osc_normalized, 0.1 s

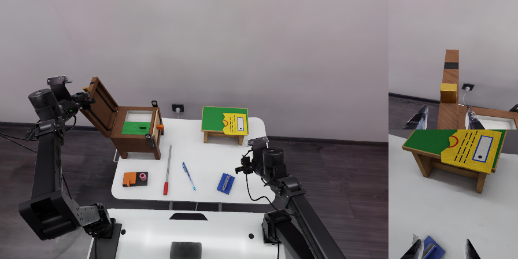R 242 -224 215, 73 28 -62, 31 -95 -6, 35. L 388 385 386, 93 -8 -36, 0 -98 21, 34. Camera -185 -49 1007, 57 4 -82, 3 -100 -2

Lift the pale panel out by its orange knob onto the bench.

[0.069, 0.124, -0.022, 0.026, -0.031, 0.123, 0.23, -0.011, 0.003, 0.015, 0.003, -0.009, 0.003, 0.22]
